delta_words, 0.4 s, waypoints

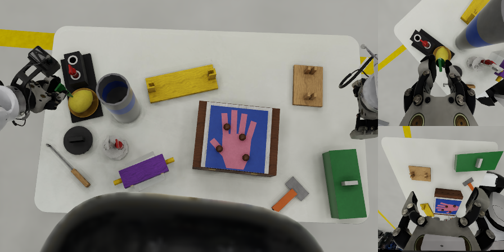R 409 850 212, 15 99 1, 2 0 -100, 123. L -342 919 287, 38 81 44, 77 -2 -64, 21. Camera 1092, 0 98 20, 100 0 0

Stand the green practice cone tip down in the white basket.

R right 0 tipaway 0 L right 53 down 11 near 81 tipaway 1 cw 25 tipright 1 close 3
